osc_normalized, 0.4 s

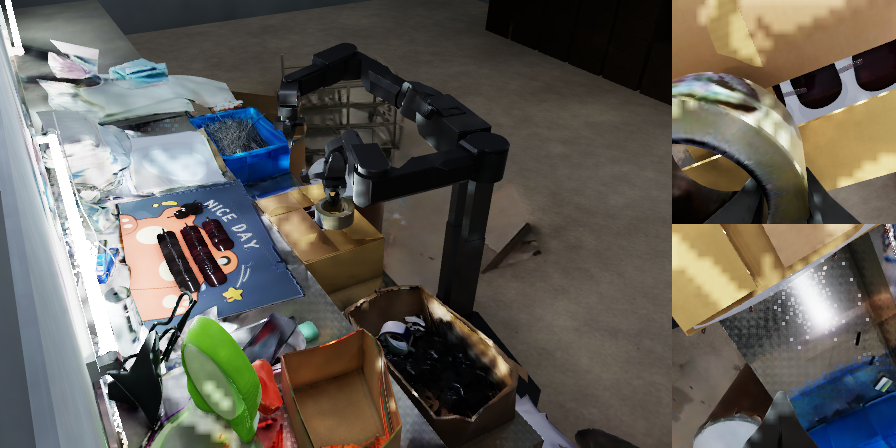R 415 -359 152, 5 12 -99, 93 -37 0, 0. L 376 -25 106, 5 -1 -100, -23 -97 -1, 23. Camera 914 1482 1116, -28 -78 -56, -94 34 0

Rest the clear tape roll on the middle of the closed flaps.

[0.000, 0.000, 0.000, 0.000, 0.000, 0.000, 1.00, 0.056, -0.533, -0.163, 0.010, 0.009, 0.003, 0.90]
